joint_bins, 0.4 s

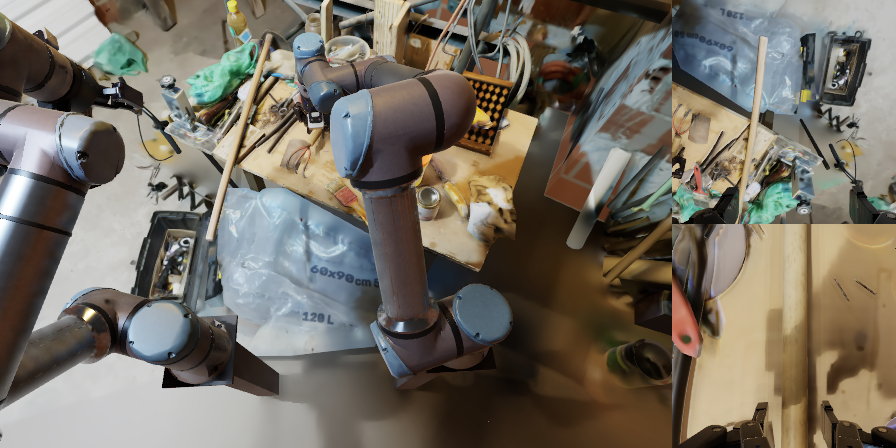R joints 105 -53 85 -122 -91 -136, 630 5 42, 0 0 -100, -47 -88 0, 45. L joints 73 -126 112 -102 -82 -15, 372 371 426, 47 1 -88, 0 100 1, 88. Camera -177 -30 962, 47 -1 -89, -5 -100 -2

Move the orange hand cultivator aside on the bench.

128 129 129 126 128 128 131 128 128 128 128 128 128 255
